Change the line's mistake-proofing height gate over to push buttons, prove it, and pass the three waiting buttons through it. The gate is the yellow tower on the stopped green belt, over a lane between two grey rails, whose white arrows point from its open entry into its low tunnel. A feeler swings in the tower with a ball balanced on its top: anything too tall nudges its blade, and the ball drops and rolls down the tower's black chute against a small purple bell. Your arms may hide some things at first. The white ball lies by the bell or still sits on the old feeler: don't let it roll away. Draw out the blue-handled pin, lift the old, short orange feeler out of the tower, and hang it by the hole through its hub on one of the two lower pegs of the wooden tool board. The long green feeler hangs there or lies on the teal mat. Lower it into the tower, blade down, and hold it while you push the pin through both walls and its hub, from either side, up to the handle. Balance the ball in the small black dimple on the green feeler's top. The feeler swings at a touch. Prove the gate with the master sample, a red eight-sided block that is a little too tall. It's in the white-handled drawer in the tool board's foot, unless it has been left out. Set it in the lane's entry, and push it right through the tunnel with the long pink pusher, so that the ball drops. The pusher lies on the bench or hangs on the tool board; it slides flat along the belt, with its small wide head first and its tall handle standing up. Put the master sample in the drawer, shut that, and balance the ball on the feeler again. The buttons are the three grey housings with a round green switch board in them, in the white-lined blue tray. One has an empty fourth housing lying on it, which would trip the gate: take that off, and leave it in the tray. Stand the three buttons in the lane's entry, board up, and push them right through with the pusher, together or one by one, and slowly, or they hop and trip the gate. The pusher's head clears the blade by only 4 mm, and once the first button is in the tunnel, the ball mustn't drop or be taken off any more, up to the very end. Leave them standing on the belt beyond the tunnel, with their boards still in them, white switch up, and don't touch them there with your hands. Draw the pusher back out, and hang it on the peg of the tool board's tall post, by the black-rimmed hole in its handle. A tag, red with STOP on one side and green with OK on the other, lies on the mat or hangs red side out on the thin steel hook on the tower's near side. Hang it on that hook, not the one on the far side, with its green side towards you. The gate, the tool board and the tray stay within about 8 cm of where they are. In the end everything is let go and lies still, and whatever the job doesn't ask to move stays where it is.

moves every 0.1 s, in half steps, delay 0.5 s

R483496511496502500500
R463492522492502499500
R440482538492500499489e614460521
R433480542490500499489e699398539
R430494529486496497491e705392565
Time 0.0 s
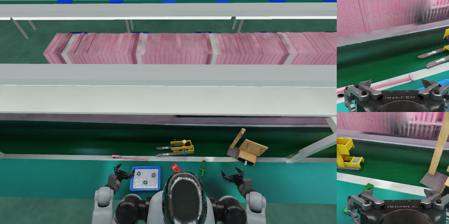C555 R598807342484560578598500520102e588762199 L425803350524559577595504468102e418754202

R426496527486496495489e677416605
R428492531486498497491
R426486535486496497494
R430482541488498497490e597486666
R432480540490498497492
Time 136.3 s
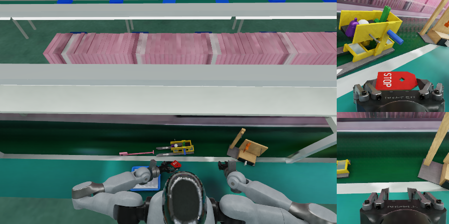C555 R587805355504578562600498496037e649711256 L510828358576553539563456436082e377753292

R441496510498486500500 L501496508482494493500
R425494513498482500500 L499492514478494493500
R450496507498488502500 L499494514488496497500
R452494509498488502500 L497494514488496497500e504508500
R443496510498486500500 L501494508480494495500
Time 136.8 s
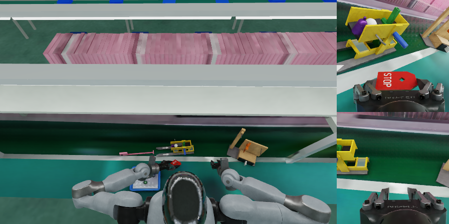C555 R573805356497580560600498509037e650718266 L510827359577555533563443447082e377753293

R425494515498482500500e484562565 L499492514478492493500
R452498509498490500500e488544539 L499496512488496497500
R452498509498490502500 L497496514488496497500
R442500508496486500500 L499494510482496493500
R427496513498482500500 L497492516480494493500
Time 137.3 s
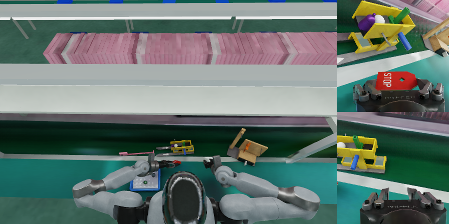C555 R559804358489581558598499520037e649726277 L510825361578557527563434460082e378754294

R455496513500490500500 L497496512488496497500
R455498511498490500500 L499494512486496497500e501488520
R443498512496486500500 L499494510478494493500e502486524
R431494514498484502500 L495496514478494495500
R439496514498486500500e468496568 L493500514474492494500
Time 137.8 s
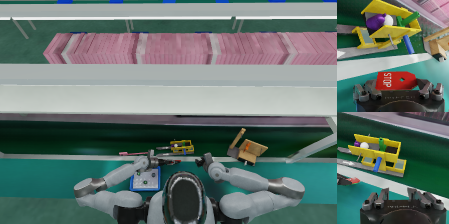C555 R543803360482582554594499533037e643737292 L510824363580557520561425475082e379755296

R448498509498488500500e472484566 L499494516471492492500
R470500508500492498500 L495496516482494495500
R490504503 L497494520480492495500e504488526
R500504500 L499494520469492492500e506486534
R502504500e503468512 L494496530474494494500
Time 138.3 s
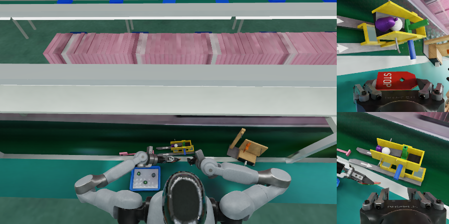C555 R528802362475584549590501544037e637741305 L511823364582556512557418495082e380754301

R502504500e503460514 L492502531482494497500
R504504500 L496502524490496499500
R504506500 L497502518
R502506498 L497502514e501484520
R502504500e501476508 L497502514e499480520
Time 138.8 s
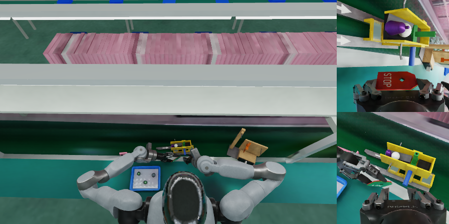C555 R525801363474584548588501547037e635738312 L510821368585553505551416516082e382753306

R502504500e501470510 L495502516
R504504500 L497502516
R502504498 L501500514
R502504500 L499500508
R502504500e500486504 L498500504e499484510
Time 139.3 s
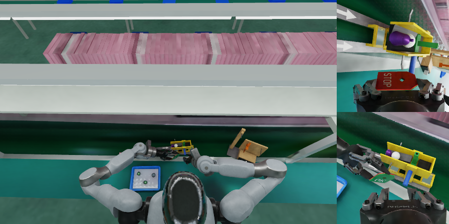C555 R525801363474584548589501547037e635734313 L510821372585552503551416519082e384753309

R502504500e500486504 Le497484510
R502504500 L496500504
R502504498 L498500504
R502504498 L498498504
L498498504
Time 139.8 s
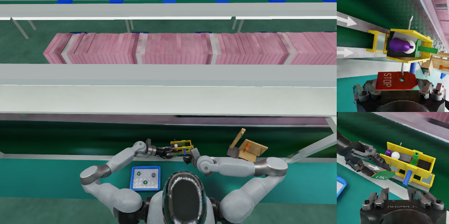C555 R525801363474584548588500547037e635731315 L510822374585552503551416519082e384752311

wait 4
L496498506
L495498508
L495500512
L497502514
L501502514e505488518
L501502514e503484520
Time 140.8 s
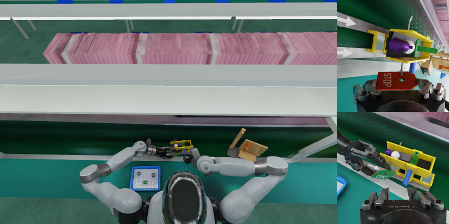C555 R526802363474584548588500547037e635729315 L510821374585552504551416519082e384750313

L501502508
L500504506
L501504508
L501502508
L501502508e503486516
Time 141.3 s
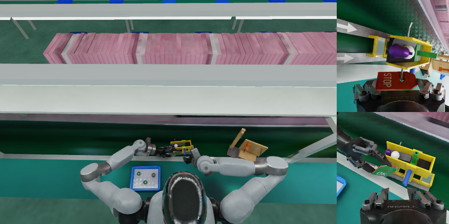C555 R526802363474584548588500547037e635729315 L509822378585552504551416519082e385749315

L501502510e505482520
L501502510
L502502504
hold
hold
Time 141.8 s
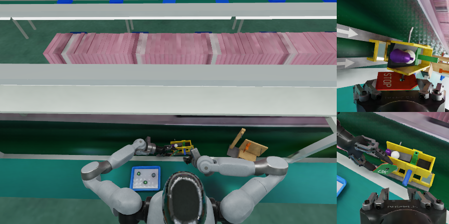C555 R526802363474584548588500547037e635729315 L509822379585552504551416520082e386748317

hold
R493504514496506500500 L502500498498500500520
R486508529494512498500 L502500500498500500520
R473508554494520496500 L484490497500500500516
R464510564492524497500 L467480492500500500505
R471504552496516498500 L470480494e479468489
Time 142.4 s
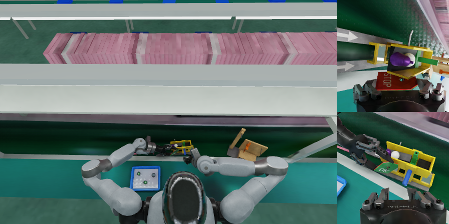C555 R526802363474584548588500547037e633730317 L509823380585552504551416519082e386746318

R473506552496516498500e449488551 L471476492e479466489
R472512558492522497500e436484560 L461474486
R476508556494518496500 L461478488
R476510556492520497500 L467486478508502507496
R470512560490524497500 L464494466513502515500
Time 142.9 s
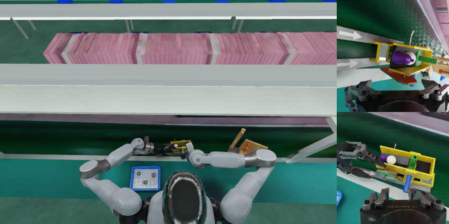C555 R520805373484588544595502531037e622731330 L504820380585552504551416520101e383742316

R473504552494518498500e443472542 L474496470509502511500
R480504539496514498500e456462533 L484500465515502515492
R486504539498512496500 L475512458524502525495
R490504525498508498500 L472512444524504527490
R497502508 L478510441524506527491
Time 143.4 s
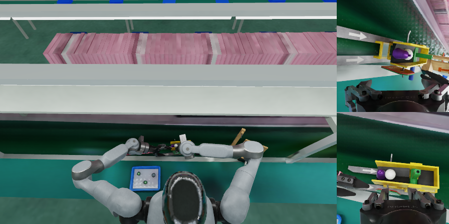C555 R513809386494592538599501513037e609729341 L494817375582557507556419516098e377734310

R498498500e492470507 L478512443524504527490
Re493464508 L478510441524504527490
R502496504 L478512439522504527490
L478510441524504527490
L478512443524504527490
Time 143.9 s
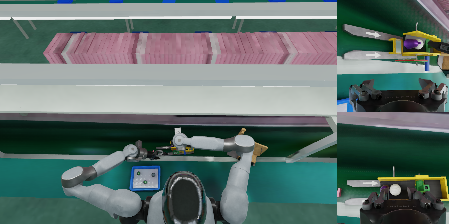C555 R511810392498593537600500505037e601725346 L486820368568571518572430501087e372728301

Re494482504 L478512441522504525490
Re492478505 L478512441522504525490
L474512444522502527490
L476512443522502527490
L481512447520502523490
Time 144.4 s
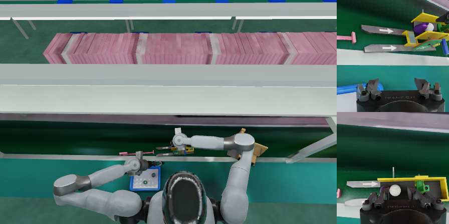C555 R511810392498593537600500505037e600721347 L478824357549580535587453486071e368724292

L493508458511502513493
L494508466509502511490
L488506475513502513492
Re494488502 L490508471509502511495
Re494486502 L492506476507500510500
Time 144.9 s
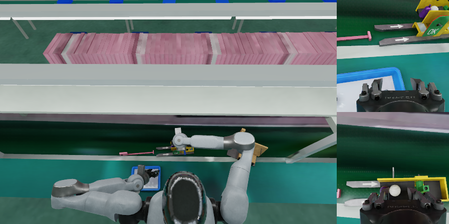C555 R511810392498593537600500505037e600718347 L469827344529580552595481477054e368725289

L497504484504500506500
L499504486504502504500
L495500490504502506500
L495504486504500506500
L497502488504500506500
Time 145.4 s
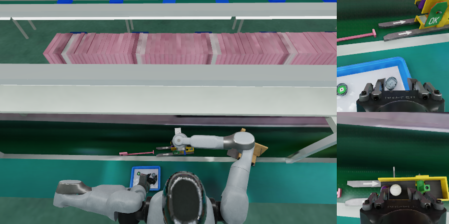C555 R511810392498593537600500505037e600718347 L466829340521578559597493475046e369728291

L495504486504500506500
L497502492
L500504494
Le497500490
Le497498490
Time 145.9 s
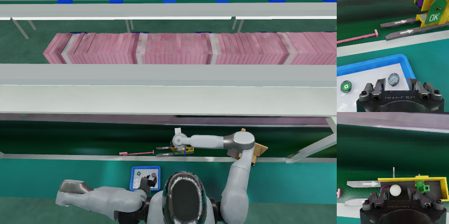C555 R511810392498593537600500505037e599717347 L465829337518576562597498475046e369731292

hold
L498498502
hold
hold
hold
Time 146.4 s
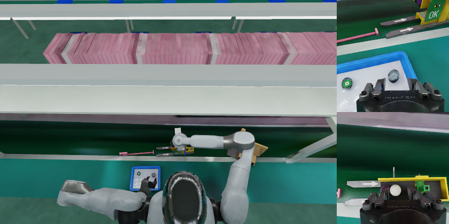C555 R511810392498593537600500505037e599717347 L465830336517576563597500475046e370733292

hold
R500514500
R500526498
R502534498
R502530498
R502524500
R506518502
R508514503
R508510503
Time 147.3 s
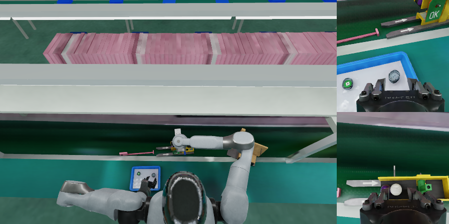C555 R511814391498593537600500506037e599719347 L465830336517576563597500475046e370733292

R506510502
R506512502
R506514502
R506512504
R504508504500500498495
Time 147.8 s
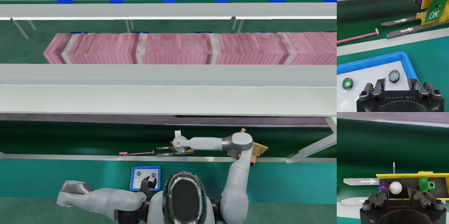C555 R511817391498593537600500506037e599721347 L465830336517576563597500475046e370733292

R504504504500500498495
R502502502500500500490
R502502502500500500490
R502502502500500500490
R502500502500502500490
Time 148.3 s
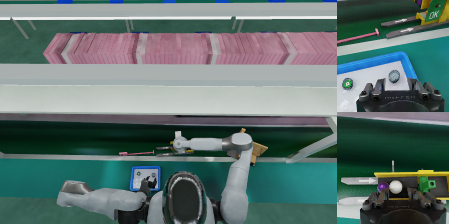C555 R512820391498593537600500506037e599722347 L465830336517576563597500475046e370733292

R502500502502502500490
R502502502500500500495
R502502500500500500495
R504502502500500500495
R504502502500500498505
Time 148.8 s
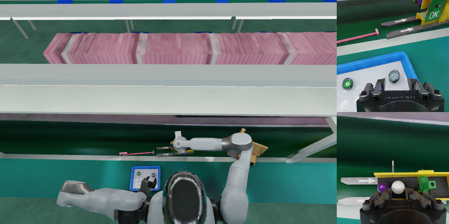C555 R512820391498593536600500506027e599722347 L465830336517576563597500475046e370733292

R504500502
R504500502
R504500502
R504502502
R504502502
hold
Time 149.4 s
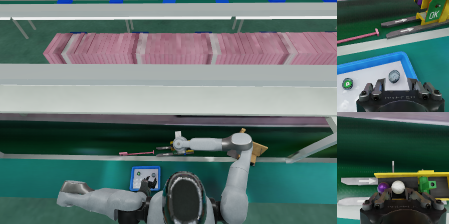C555 R512820391498593537600500506027e599721347 L465830336517576563597500475046e370733292

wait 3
R504480502
R506460504
R500434504
R496420504
R502426504
R510438505
R524464502e533490482
R528480504e535498482
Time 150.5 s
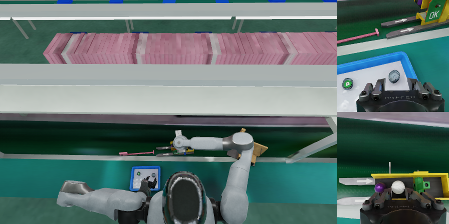C555 R514814391500593536600498505027e600719347 L465830336517576563597500475046e370733292

R528492502
R514494499
R510494501
R510496499
R512498501
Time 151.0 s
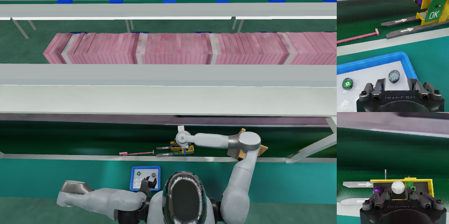C555 R520803392499593536600498505027e606713344 L465830336517576563597500475046e370733292

R508500499
R508500499
R508498499
R510498499
R504498500
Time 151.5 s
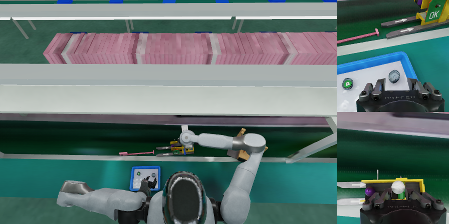C555 R523803392499593536600499505027e610713341 L465830336517576563597500475046e370733292

hold
R496498500
R496498500
hold
hold
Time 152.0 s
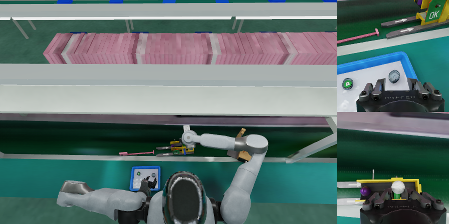C555 R526803392499593536600499505027e612713340 L465830336517576563597500475046e370733292

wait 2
R498502498
R500504496
R500508496
R502512496
R502510496500500500514
R502506498
R500502498500502500496
R500502498500502500491
R500502498498500500492
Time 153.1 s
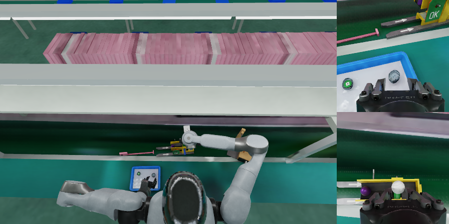C555 R525804392499593537600499506028e612713340 L465830336517576563597500475046e370733292

hold
hold
hold
hold
hold
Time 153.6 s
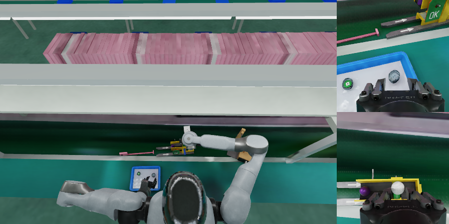C555 R526804392499593537600499506028e612714340 L465830336517576563597500475046e370733292

hold
hold
hold
hold
R500500500500500500504
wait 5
R500500500500500500507
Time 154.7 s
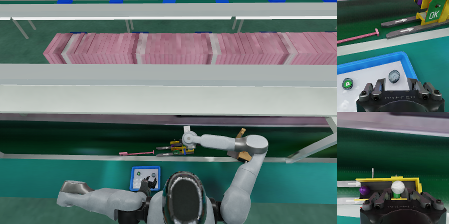C555 R526804392499593536600499506030e612714340 L465830336517576563597500475046e370733292

R500500500500500500507
R500500500500500500505
hold
hold
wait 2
R500480494
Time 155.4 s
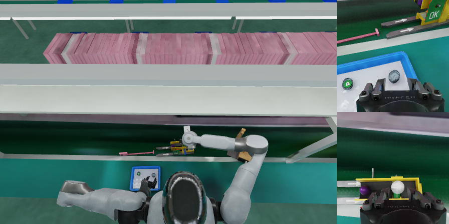C555 R526804392499593536600499506037e612714340 L465830336517576563597500475046e370733292

R499462488
R499448490
R501448488
R502468494
R500486500
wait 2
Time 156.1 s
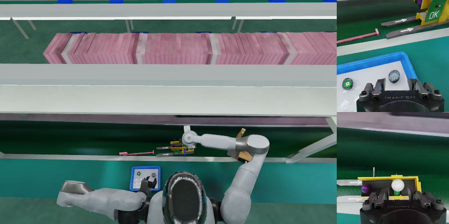C555 R526799390499593536600499506037e613712339 L465830336517576563597500475046e370733292

L501510512
L501520522
L499516520
L499516516
L501518514
L501518516
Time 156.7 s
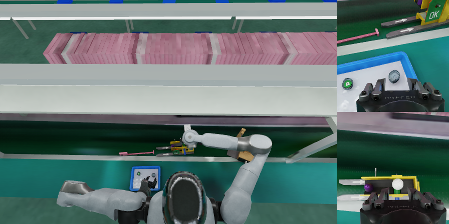C555 R525795389498593536600499506037e614709339 L465830336517576563597500475046e370734292

L499516512
L499510508
L500508504
L500510504
L500514502
